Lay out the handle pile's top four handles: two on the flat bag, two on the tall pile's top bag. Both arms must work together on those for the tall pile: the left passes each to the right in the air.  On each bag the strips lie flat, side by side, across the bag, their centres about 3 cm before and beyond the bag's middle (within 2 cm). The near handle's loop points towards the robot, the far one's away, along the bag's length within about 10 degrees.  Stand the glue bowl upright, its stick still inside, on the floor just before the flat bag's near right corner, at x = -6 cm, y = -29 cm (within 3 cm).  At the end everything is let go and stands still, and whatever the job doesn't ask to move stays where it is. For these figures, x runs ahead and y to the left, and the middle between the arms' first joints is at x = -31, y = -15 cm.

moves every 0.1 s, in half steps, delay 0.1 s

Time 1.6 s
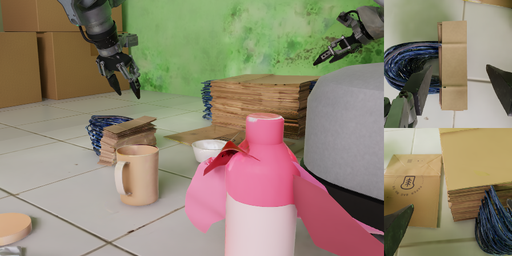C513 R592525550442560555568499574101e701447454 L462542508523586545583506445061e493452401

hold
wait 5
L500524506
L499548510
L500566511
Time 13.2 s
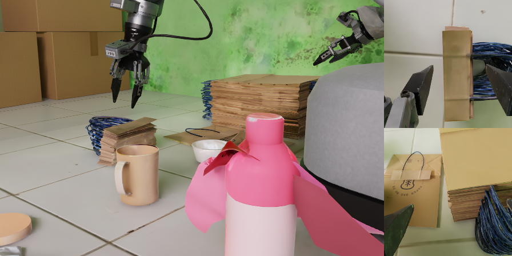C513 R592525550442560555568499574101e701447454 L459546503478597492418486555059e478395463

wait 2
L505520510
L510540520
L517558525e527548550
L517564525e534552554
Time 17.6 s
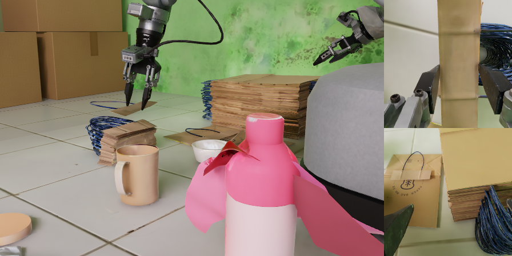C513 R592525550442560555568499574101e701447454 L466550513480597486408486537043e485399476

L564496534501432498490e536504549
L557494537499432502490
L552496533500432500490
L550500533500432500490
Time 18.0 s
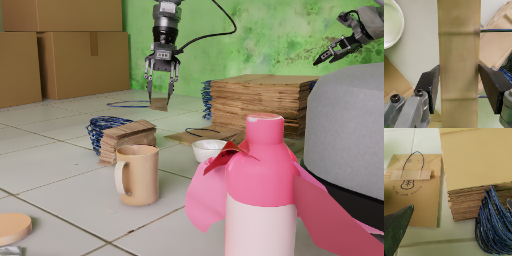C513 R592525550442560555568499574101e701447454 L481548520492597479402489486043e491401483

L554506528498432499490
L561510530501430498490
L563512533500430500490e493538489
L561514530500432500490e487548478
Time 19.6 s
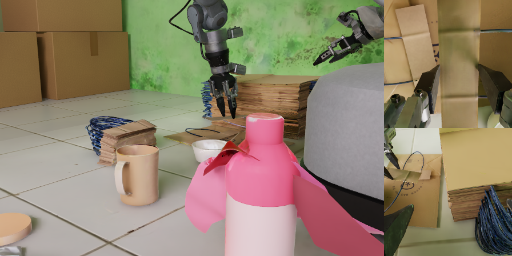C513 R592525550442560555568499574101e701447454 L530565547520598507559494419043e494434475

L519568500499486497490
L504562499500492500490
L499554496
L497534497
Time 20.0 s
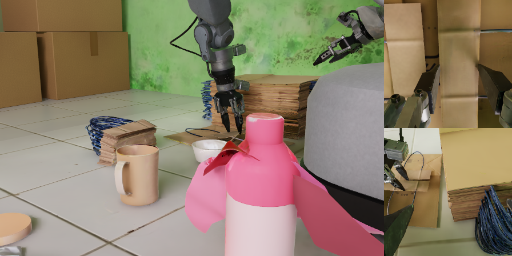C513 R592525550442560555568499574101e701447454 L533577548520597509567493426043e500443475

L498522493
L500512494
L505508493
L505506493
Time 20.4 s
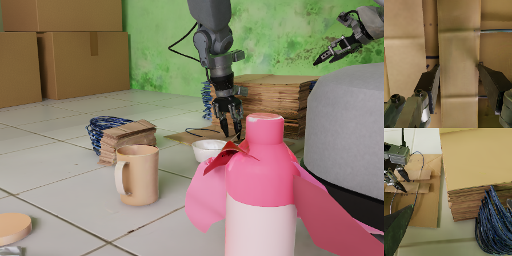C513 R592525550442560555568499574101e701447454 L532580548520598509567493426043e502446475

L505506493
L505506493
L504504495
hold
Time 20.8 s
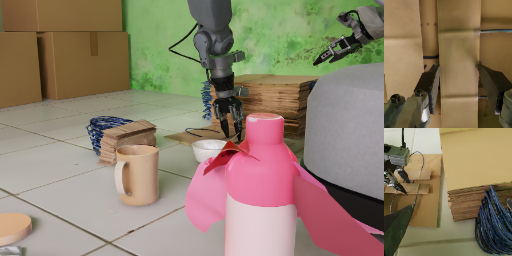C513 R592525550442560555568499574101e701447454 L533580547520598509567493426043e502446475

hold
hold
hold
L500500500500500500518
L500500500500500500518
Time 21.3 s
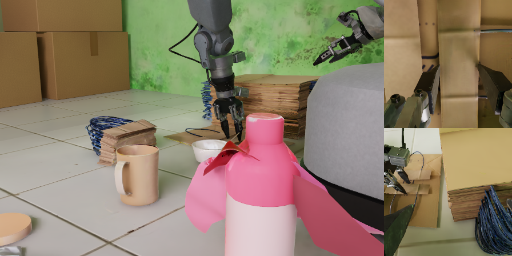C513 R592525550442560555568499574101e701447454 L533580547520598509567493426045e503446475

L500500500500500500513
hold
hold
hold
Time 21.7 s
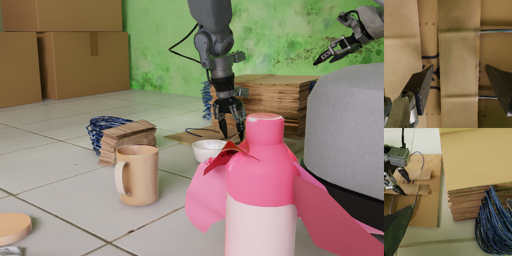C513 R592525550442560555568499574101e701447454 L533580547520598509567493426059e502446475

hold
L498488499
L498476499
L480452497504498499500
L463432495509496499500
L437426480513494498500
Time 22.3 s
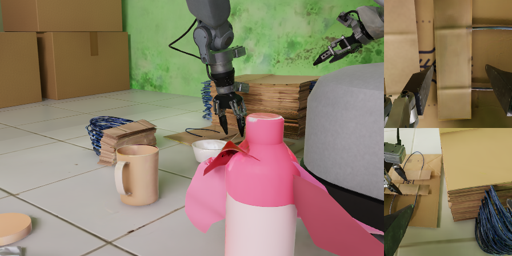C513 R592525550442560555568499574101e701447454 L531575545521597510568493427059e497443471

L430424471517494495500
L419430460519492494500
L415434459521492495500
L412442454520492497500
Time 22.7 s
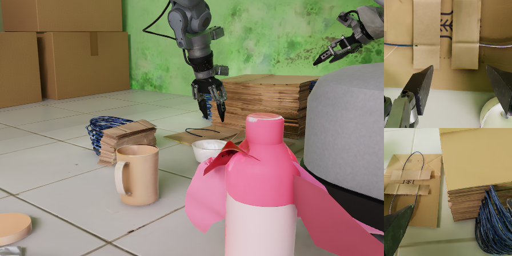C513 R592525550442560555568499574101e701447454 L516562537523595522571499430059e482434452

L408446455520492497500
L405452456521492495500
L398458453522490497500
L395468450522490499500e493482400
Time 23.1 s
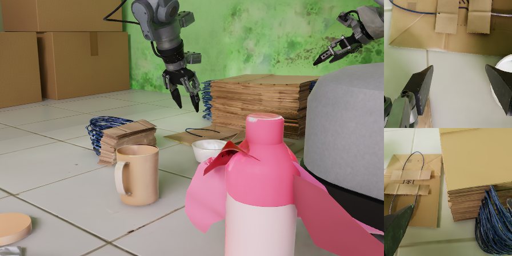C513 R592525550442560555568499574101e701447454 L497553526524590537575507434059e474426430

L396478446522492497500e501492409
L398492440520492497500
L389502437520490498500
L397506442517492500500
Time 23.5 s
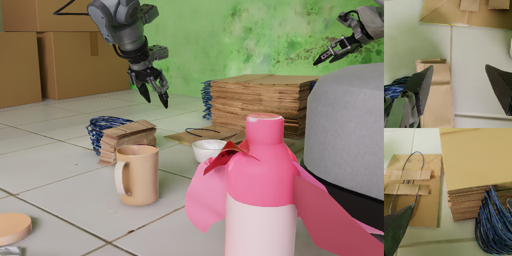C513 R592525550442560555568499574101e701447454 L477549516524581553578516440059e474424414

L403512444515492501500
L429510462511492500500
L449510469506494500500e509518486
L475504487e506512489
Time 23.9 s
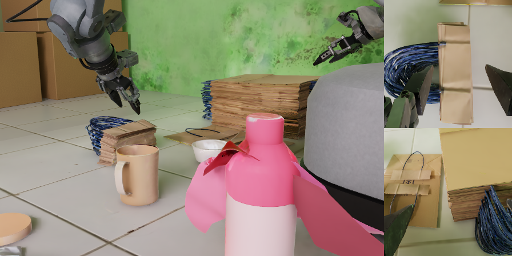C513 R592525550442560555568499574101e701447454 L462550507523575562581521445059e475425409

L485502495
L494498500
L497496501
L497496501
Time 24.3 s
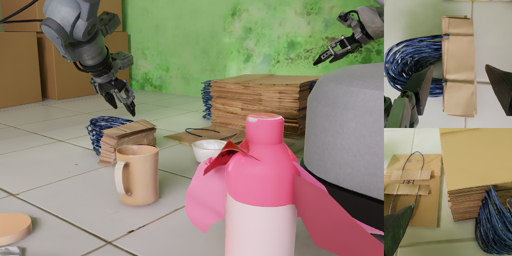C513 R592525550442560555568499574101e701447454 L460551506522575563581521446059e476426408

L497498501
L496498501
L496498501
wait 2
L500514506
L502530511
L510544514500502500500
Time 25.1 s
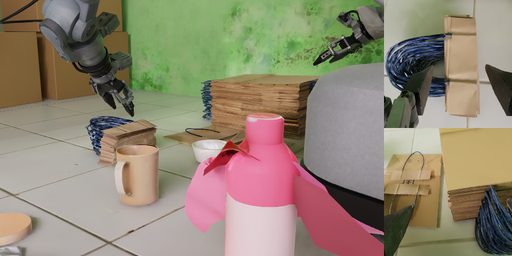C513 R592525550442560555568499574101e701447454 L459552507522575563581522446059e476428409

L508548513
L502542507497502501500
L502534505
L502522501
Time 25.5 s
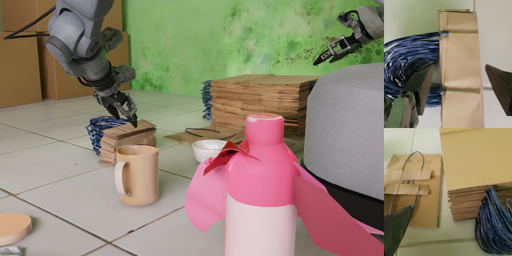C513 R592525550442560555568499574101e701447454 L460560510522575563581522445059e477433415

L504518499
L504510499
L507506498
L507504498
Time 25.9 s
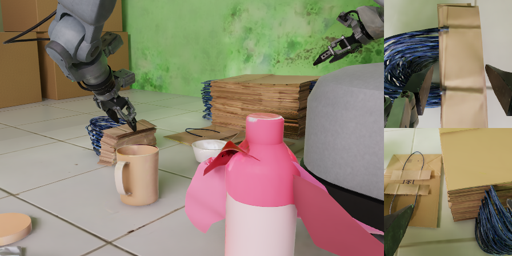C513 R592525550442560555568499574101e701447454 L460562510522575562580522445059e478435417

L505504498
L505506498
L505506498
L504504499
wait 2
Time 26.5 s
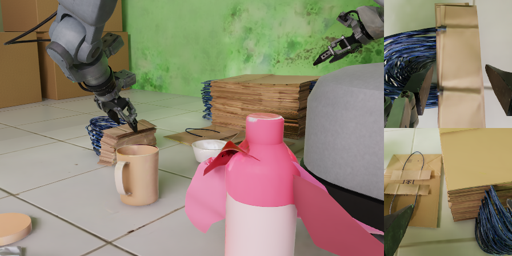C513 R592525550442560555568499574101e701447454 L460562510522575562580522445059e478435417

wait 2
L500500500500502500473
L500500500500502500473
L500500500500500500481
L500500500500500500486
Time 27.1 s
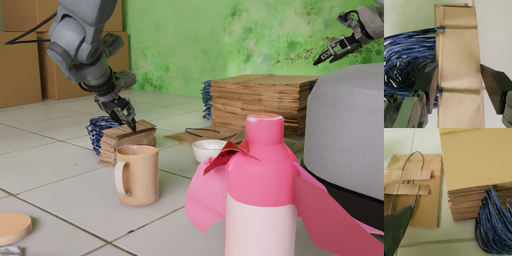C513 R592525550442560555568499574101e701447454 L461563510523575562580522444047e478435417

L500500500500500500486
L500500500500500500486
L500480500
L500460500
L494444504
L497440509
